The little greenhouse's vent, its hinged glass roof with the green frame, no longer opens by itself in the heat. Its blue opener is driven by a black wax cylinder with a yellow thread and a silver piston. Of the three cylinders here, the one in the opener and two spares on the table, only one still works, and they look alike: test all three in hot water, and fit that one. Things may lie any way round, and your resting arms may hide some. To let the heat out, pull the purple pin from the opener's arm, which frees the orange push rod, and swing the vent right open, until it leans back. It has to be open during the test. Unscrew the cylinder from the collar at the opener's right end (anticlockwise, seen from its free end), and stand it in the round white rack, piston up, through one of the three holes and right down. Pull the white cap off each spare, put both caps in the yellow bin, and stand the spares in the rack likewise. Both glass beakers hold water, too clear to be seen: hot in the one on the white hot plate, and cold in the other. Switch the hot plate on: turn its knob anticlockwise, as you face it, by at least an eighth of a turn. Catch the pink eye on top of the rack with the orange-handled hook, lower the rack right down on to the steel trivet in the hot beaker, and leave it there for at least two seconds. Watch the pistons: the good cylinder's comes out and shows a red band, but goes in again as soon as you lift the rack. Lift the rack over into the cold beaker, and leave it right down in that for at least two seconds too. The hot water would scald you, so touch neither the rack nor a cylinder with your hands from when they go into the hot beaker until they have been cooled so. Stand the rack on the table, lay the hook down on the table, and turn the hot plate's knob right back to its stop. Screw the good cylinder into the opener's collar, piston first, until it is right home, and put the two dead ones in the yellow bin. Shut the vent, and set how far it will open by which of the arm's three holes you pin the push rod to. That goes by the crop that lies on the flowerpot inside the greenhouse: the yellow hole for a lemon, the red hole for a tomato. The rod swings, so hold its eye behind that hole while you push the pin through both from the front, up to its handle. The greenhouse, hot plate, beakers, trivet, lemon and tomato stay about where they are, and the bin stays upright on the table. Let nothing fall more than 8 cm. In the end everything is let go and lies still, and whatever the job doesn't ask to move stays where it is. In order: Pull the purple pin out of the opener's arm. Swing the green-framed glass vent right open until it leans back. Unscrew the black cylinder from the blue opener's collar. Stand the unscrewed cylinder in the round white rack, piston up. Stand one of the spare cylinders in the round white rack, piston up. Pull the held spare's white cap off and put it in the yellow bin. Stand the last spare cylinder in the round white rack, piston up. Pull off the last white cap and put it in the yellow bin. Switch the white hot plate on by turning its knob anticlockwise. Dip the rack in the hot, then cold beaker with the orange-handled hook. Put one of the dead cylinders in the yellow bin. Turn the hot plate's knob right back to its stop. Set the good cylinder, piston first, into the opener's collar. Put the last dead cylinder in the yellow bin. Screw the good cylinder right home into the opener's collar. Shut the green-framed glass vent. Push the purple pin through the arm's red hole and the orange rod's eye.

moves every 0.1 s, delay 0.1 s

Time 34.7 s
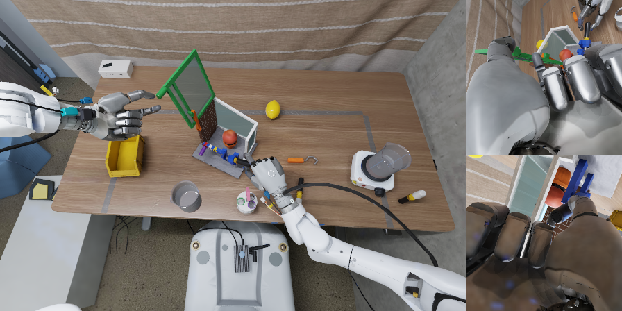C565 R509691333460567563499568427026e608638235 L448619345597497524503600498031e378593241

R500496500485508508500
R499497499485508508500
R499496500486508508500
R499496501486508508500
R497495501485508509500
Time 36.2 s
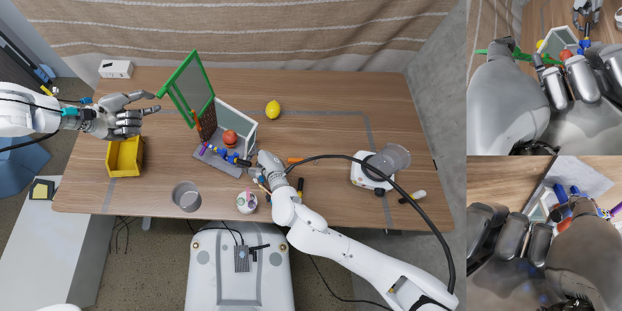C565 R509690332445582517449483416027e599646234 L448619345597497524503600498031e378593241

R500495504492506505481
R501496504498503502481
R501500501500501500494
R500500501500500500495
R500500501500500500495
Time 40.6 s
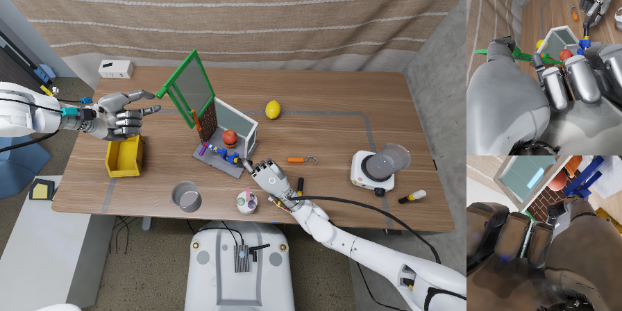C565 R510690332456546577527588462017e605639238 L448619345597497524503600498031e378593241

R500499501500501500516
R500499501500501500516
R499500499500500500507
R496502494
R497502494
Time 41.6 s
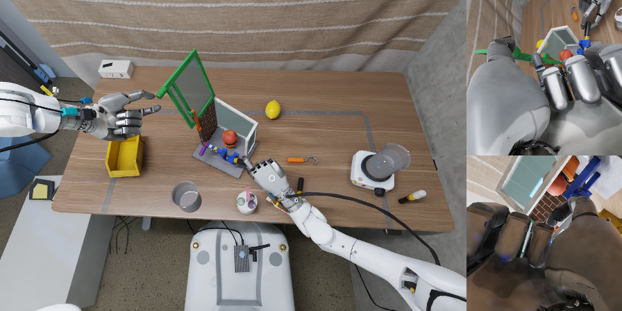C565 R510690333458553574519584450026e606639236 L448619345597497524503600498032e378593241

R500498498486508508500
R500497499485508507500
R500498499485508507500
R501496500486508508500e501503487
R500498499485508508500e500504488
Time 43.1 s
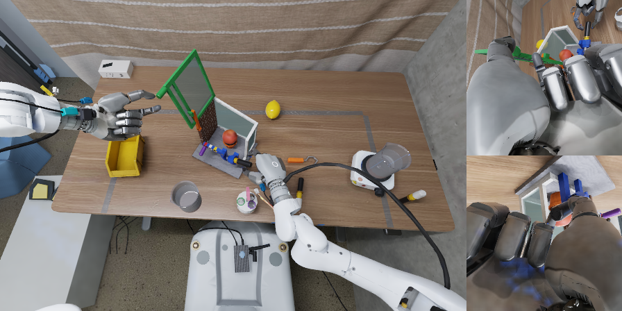C565 R510690332453582533461514409027e604644229 L448619345597497524503600498032e378593241

R500495503485509508500
R500494504486509508500
R500494504486509508500
R501495504486509508500
R501494505486509509500
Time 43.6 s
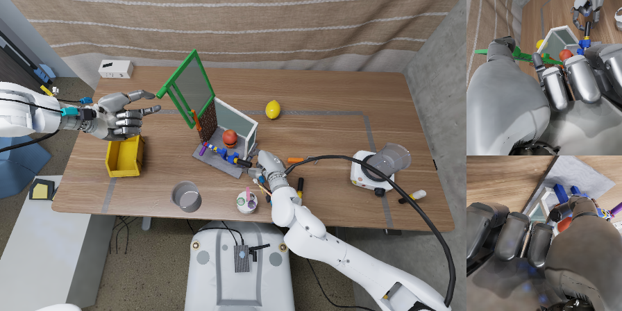C565 R510690331445582517448483416027e597648231 L448619345597497524503600498032e378593241

R501494505492505505480
R502495505499502501480
R501498502500501500495
R501499502500500500495
R501498502500500500495
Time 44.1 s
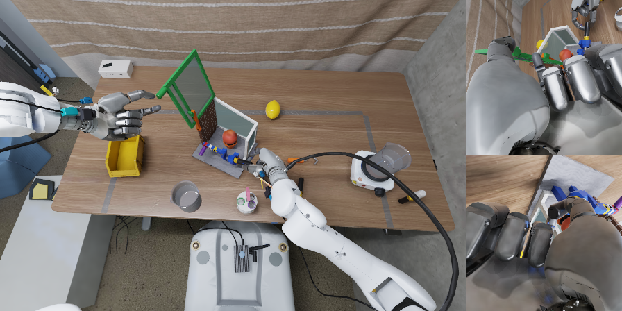C565 R510689332441580512445471422017e593651233 L448619345597497524503600498032e378593241

R501498502507497497490
R501498501514494494490
R501500500516492492490
R501501499516491491490
R502502499516491491490
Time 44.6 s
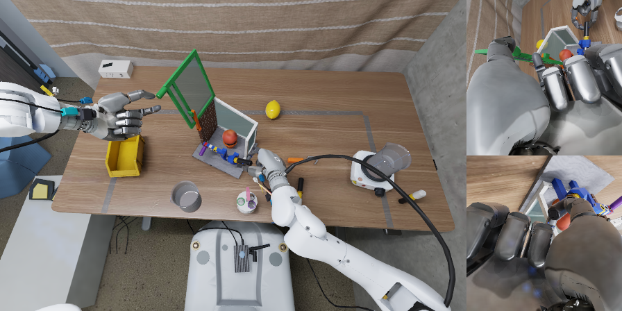C565 R509688333446582522450491414017e598648230 L448619345597497524503600498032e378593241

R502502499515492492490
R502502499515492492490
R502502500515492491490
R502502500515492491490
R502502500515492492490
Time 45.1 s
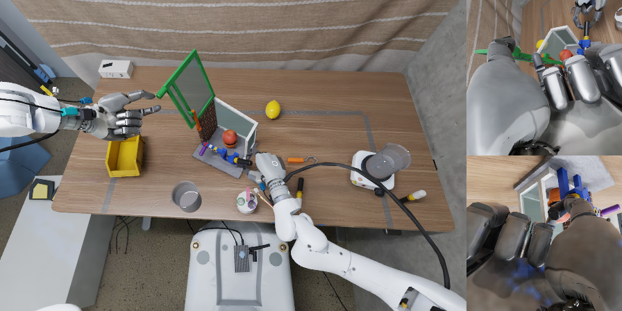C565 R509688332454580537465522409017e605643228 L448619345597497524503600498032e378593241

R503503500515492492490
R503503501516492491490
R503502501516492491490
R503502501515492492490
R503502501515492492490
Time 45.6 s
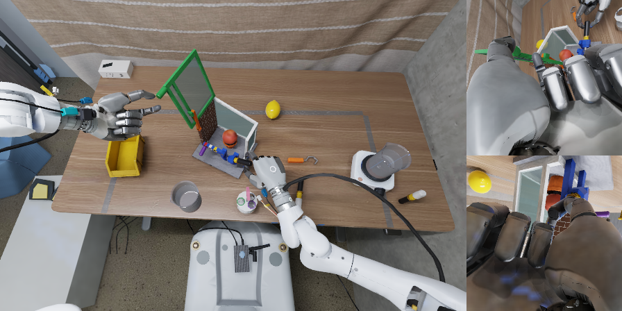C565 R509688332458574553483551416017e608640229 L448619345597497524503600498032e378593241

R503502502515493491490
R503502502515493491490
R503502502515492492490
R503502503515492492490
R503502503516493492490
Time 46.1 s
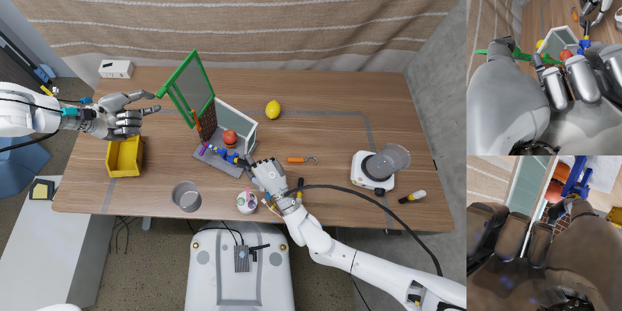C565 R510688331459563566504573432017e608639231 L448619345597497524503600498032e378593241

R503502503515493492490
R503502504515493492490
R503501504515493492490
R503501504515493492490e493505505
R505500503509496495490e497503499
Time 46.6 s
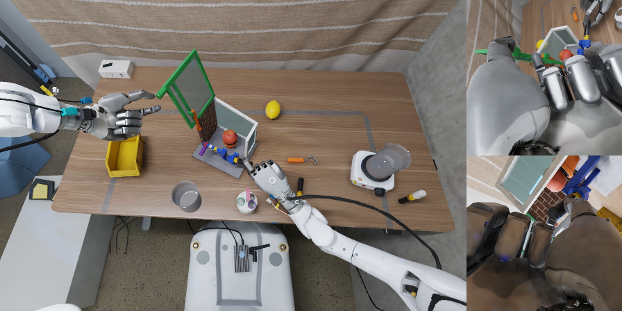C565 R510689331457549576524587457017e606640235 L448619345597497524503600498032e378593241

R508499502
R508498501
R507499502
R505499503
R504500503
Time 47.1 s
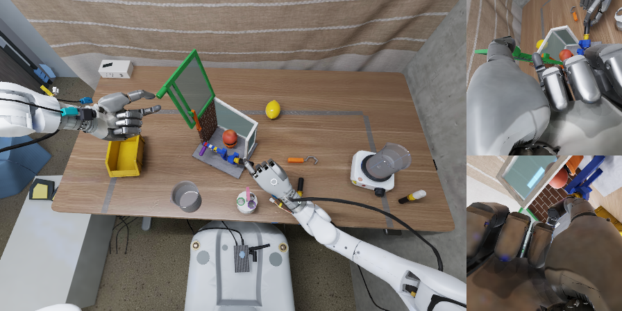C565 R511688330456546577527589462017e606640234 L448619345597497524503600498032e378593241

R504500503
R504500503
R504500503
R504500503
R503500502
R502500502
R502500501
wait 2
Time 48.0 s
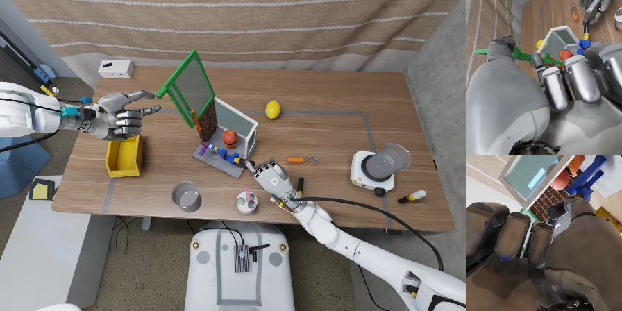C565 R512688331456546577527589462017e606640234 L448619345597497524503600498032e378593241

hold
hold
R505497497
R510494495
R512493493
R508494492
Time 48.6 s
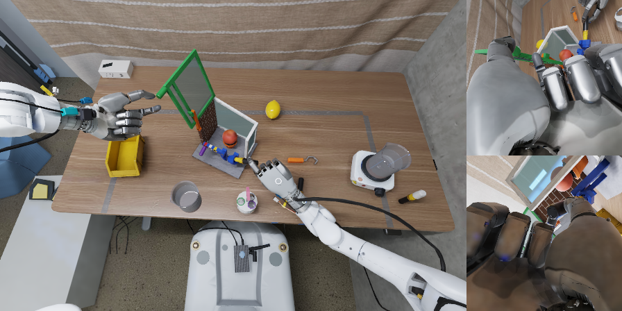C565 R515687331457546578527588462017e608638233 L448619345597497524503600498032e378593241

R505496492
R501498493
R500498493500499501504e501501491
R500497492e502501489
R501498492
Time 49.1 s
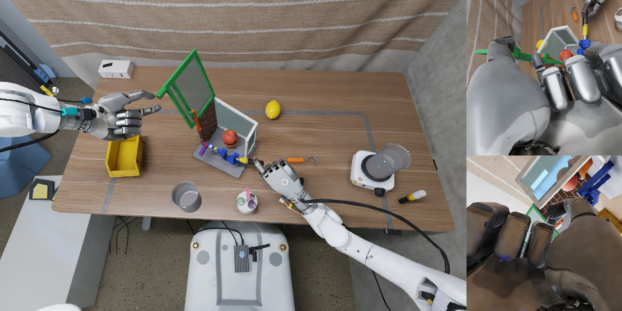C565 R519685329458546578527589463017e611636231 L448619345597497524503600498032e378593241

R501498491
R501498492
R498499494
R496500495
R495500495
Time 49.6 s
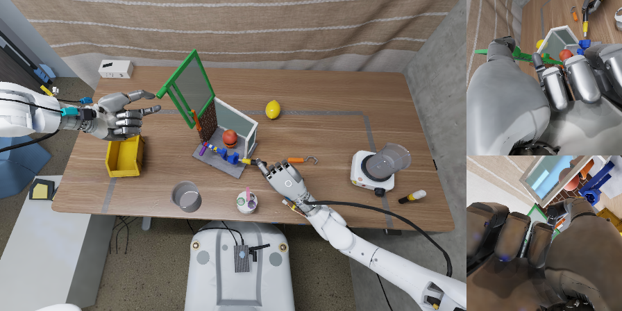C565 R521684328458546578527589462017e612635229 L448619345597497524503600498032e378593241

R495500495
R495500495
R497501496
R498501497
R498501498
hold
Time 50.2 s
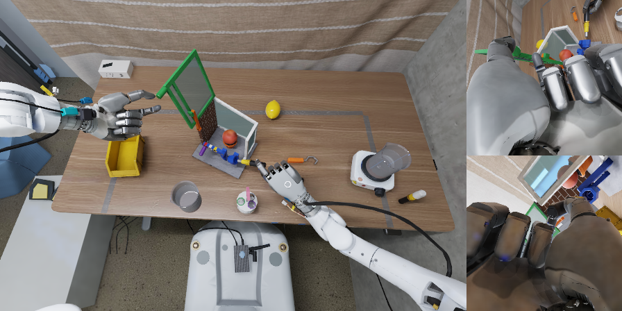C565 R521683327457546578527589462017e613635229 L448619345597497524503600498032e378593241

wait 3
R492488501499498501500 L498512497502502504507
R485475501499497501500 L495523495505505508507
R481467507500496502500 L489529498507505508500
R479467510499495503500 L484527504509504506500
R478468512498494503500 L482528505509504506500e502520494
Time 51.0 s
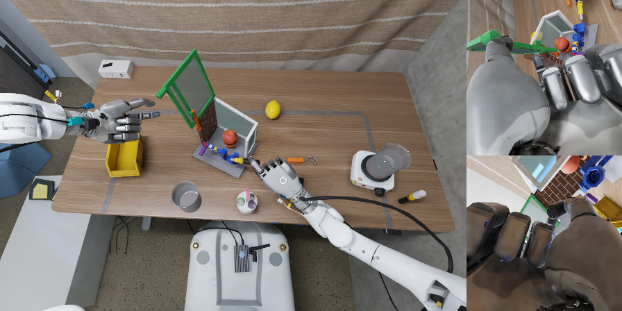C565 R514676327452547574527588461017e614633230 L444628345598506519493599507037e378595240

R486476509500496501500 L489518503505503503500e502518498
R484486513498496501500e495503509 L488515505506502501500
R476494515493494501500e490507515 L480518511510503504500
R471492518492493502500 L478522510511503505500
R474498510489493500500 L479521510513503504500
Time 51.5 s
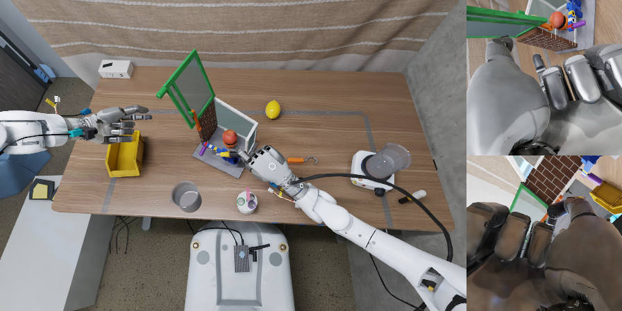C565 R502670332443552564528585456017e612633236 L435639350598512515485596524037e378601236

R477508500486493498500 L476522511515504505500e502521486
R485507496491495498500 L485517505509503503500e504525492
R491501492492497499500 L491510505510502501500
R494500488489498498500 L488508509517504504500
R496498491494498499500 L491511505518504505500
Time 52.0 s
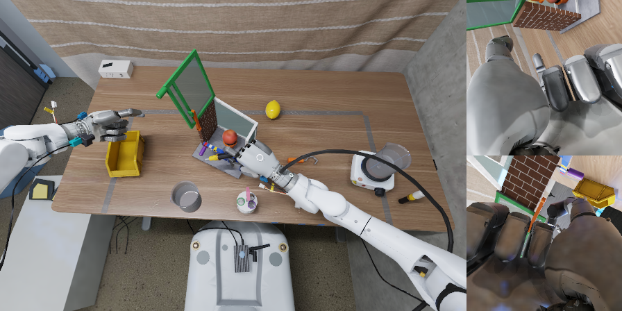C565 R494673330440565546534574442017e610633241 L426647355598517512479586547037e379609231

R500496499 L497512501517504504500e506526485
R502498503 L506509497517505504500e508529484
R502499503 L513504495518505503500
R502498503 L520503490518506505500
R502498503 L526505487517506505500
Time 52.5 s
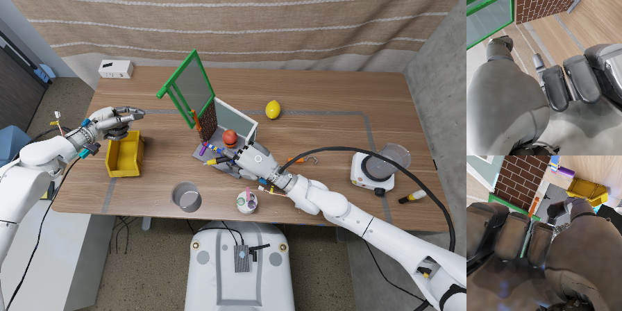C565 R493672328439566543535572440017e611632241 L427650355597523510477563574037e381619223

R501499502 L531507483516506505500
R501499502 L533508481515506506500
L525507485510504504500
L524507485508504503500
L528508482510505505500
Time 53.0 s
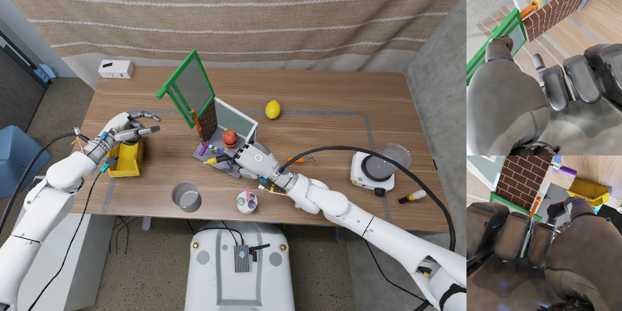C565 R493672329439566544535572440017e611632241 L439653348595530509479539590037e384625216

L530508481510505505500
L530510481509505506500
L530511481510505507500
L531511480510505506500
L531514480509505506500
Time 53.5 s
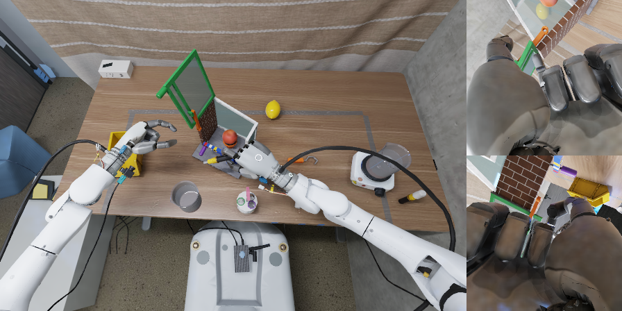C565 R493672329439566544535572440017e611632241 L453657340591540508483519597037e386629213

L531516480508505508500
L530515481508505508500
L526513485507505507500
L522513489505504507500
L518510493504503506500
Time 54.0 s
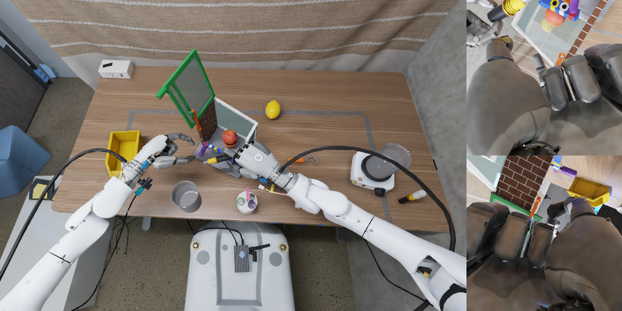C565 R493672329439566544535572440017e611632241 L466665331585552508489503599037e388632211

L515507495504503505500
L511506496503502504500
L509505497503501503500
L508504499502501503500
L507504499501502503500
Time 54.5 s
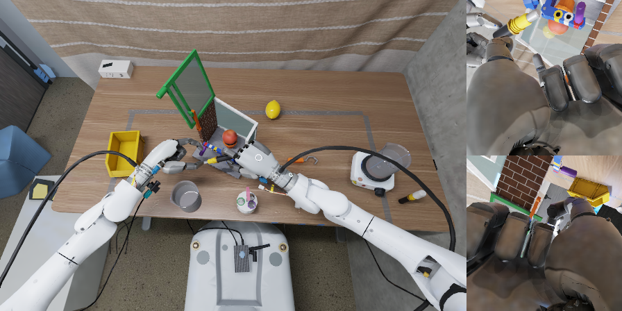C565 R493672329439566544535572440017e611632241 L472669329581559508493496600037e388633211

L507504500502502503500
L507505500502501503500
L506504500502501503500
L503501499
hold
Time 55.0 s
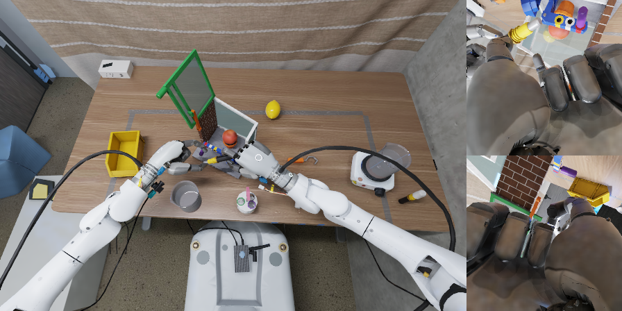C565 R493672329439566544535572440017e611632241 L475671329578563508495493600037e389634213

hold
hold
L507504501
L512507501
L513508501
L507505501
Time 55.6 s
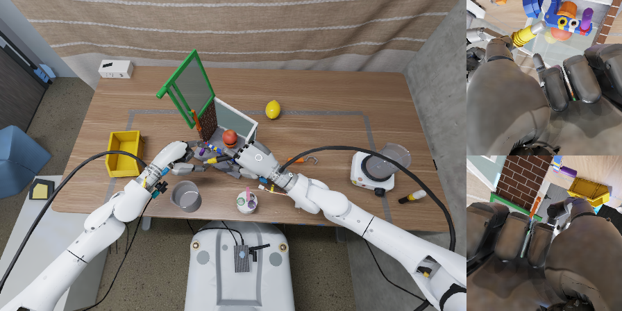C565 R493672329439566544535572440017e611632241 L478673329577563508496492600037e390635213

L505504502
L505504502
L507504502
L507504501
L506504501
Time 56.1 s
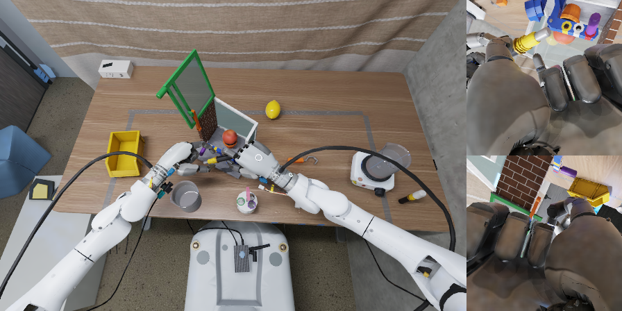C565 R493672329439566544535572440017e611632241 L481675329577563508496492600037e392638214

L506505501
L504503502
L502501501499500500470
L500501501499500500470
L500500500500500499492
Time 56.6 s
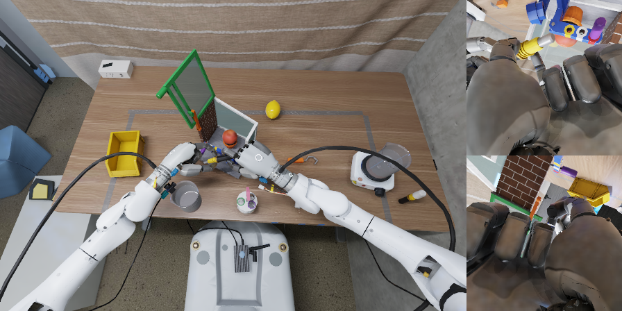C565 R493672329439566544535572440017e611632241 L483676330577563508496493600019e393639215

L500500501500500500495
L500500501500499500495
L500500501500499500495
L499500500500500500505
hold
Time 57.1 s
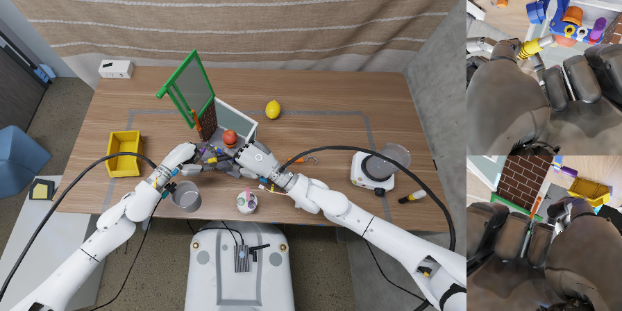C565 R493672329439566544535572440017e611632241 L483676330577563508495493600017e393639215

hold
hold
R500501499500500499523
R500501499500500499523
R500500500500500500511
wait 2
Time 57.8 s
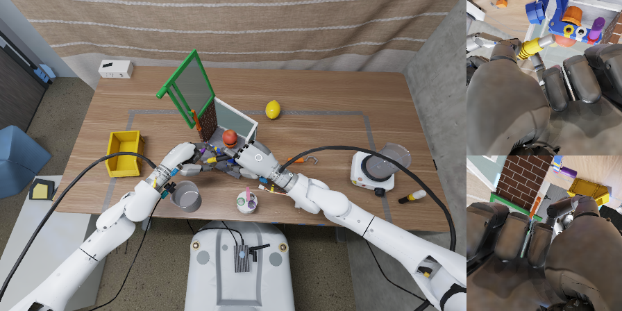C565 R493672329440566544536572440034e611631241 L482676330577563508495493600017e393639215

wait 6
R505493495
R512487491
R517484490
R517484490
R522486491497502501500 L500500499503501503500
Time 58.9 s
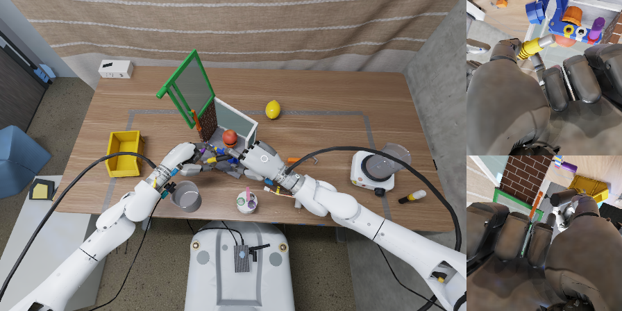C565 R497667326439566544535572440034e616626238 L482676330577563508495493600017e393639215

R527489493493503502500 L499501497505502506500
R533493492490505502500 L499501496507503508500
R535494490490505502500 L498501496509503509500
R534496490490504501500 L498501496509503508500
R534498490490505502500 L498501496508504508500
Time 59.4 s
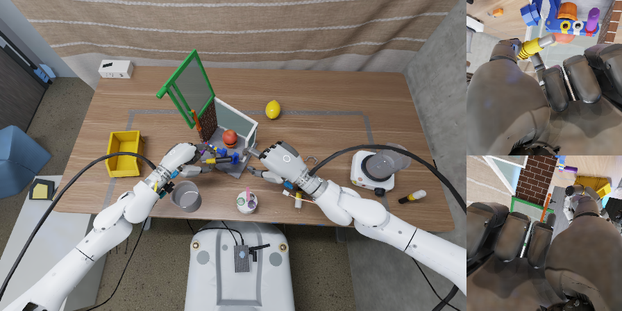C565 R512662322439569538527563427034e624614231 L482676329570571513501481598017e391637215

R535499489490506503500e510469484 L498500496509504509500
R532502488490505503500 L498499497509503508500
R532505488490505503500 L499498497509503507500
R535508487490507503500 L498498497510504508500
R536510486489508504500 L498498498510504508500
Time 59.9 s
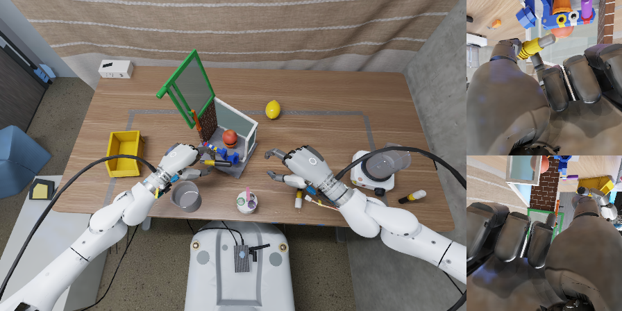C565 R527661318437571532516552416034e627603222 L481677327560577521511466593017e389634216

R541512484488509505500e501495462 L498497498509504507500
R545513483487510506500e499507450 L499495498510504507500
R548514484487511506500e497516443 L499495498510504507500
R549515486489511505500 L500494499510504507500
R543512488491510505500 L500494498510504507500
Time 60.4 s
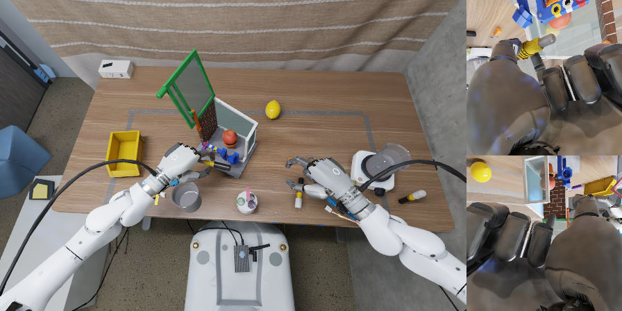C565 R543665312435571528500537407034e627605205 L480676325551580531523453585017e387631216

R537511489492509505500e492511464 L500493498510504506500
R523508493495506503500e493511474 L500496499506503504500
R523506495497507503500 L500496499506503504500
R528506493496507504500 L501494498509504506500
R536512490494509505500 L502493497510504506500
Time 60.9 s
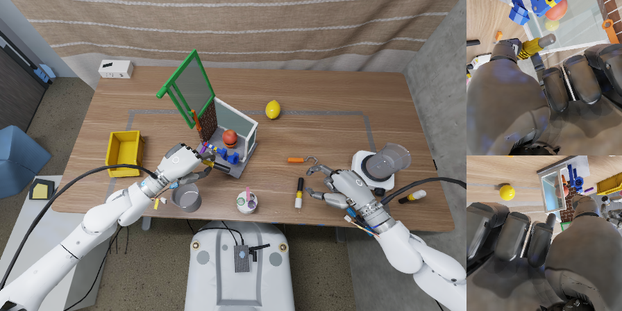C565 R558669308433568529485527405034e624609191 L480674324546580539533444576017e386629217

R524508493496506503500 L501494499507502503500
R523508493497506502500 L500495499507503504500
R528508492496507503500 L501495497509504506500
R536512491495509504500 L502492497510505506500
R523508494497505502500 L502494498506503503500
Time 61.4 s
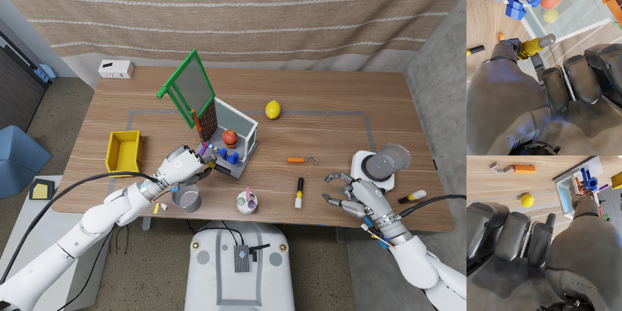C565 R572673304432566533471518406034e622609184 L481671323541577548544437564017e384626217

R523507493497505502500 L502495498506503503500
R529506493497507504500 L503494496509504505500
R537511491497509504500e493504486 L504492496511505506500
R523508493498505502500e495504490 L502494498507503503500
R523506494498506502500 L502495497506503503500
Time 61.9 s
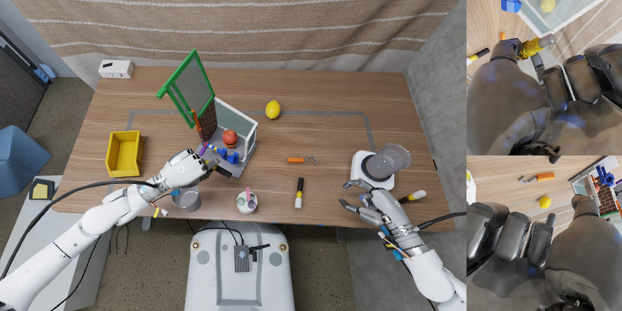C565 R586677300433564538460511409034e620609179 L482669320539573555553433552017e383625218

R528505494498507503500 L503495496509504505500
R537509492498509503500 L505493494511505505500e501502496
R523507494498505501500 L504495496507503503500e502504496
R523506494499505502500 L504495496506503503500
R529505493499507503500 L505495494509505505500
